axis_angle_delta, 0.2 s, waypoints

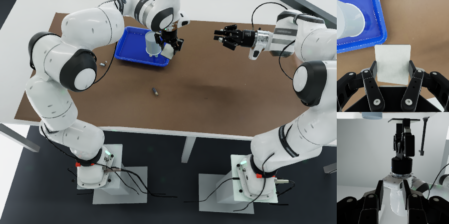R 495 -154 309, 9 100 0, -100 9 -1, 30. L 484 64 198, 1 0 -100, -34 -94 0, 62. Camera -293 27 1073, 44 2 -90, 6 -100 1

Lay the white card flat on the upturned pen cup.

right position: 0.0 0.0 0.0; rotation: 0.35 0.57 0.74 0.6
left position: 6.9 5.0 2.2; rotation: 0.16 0.96 -0.22 1.1; gripper: 2.2
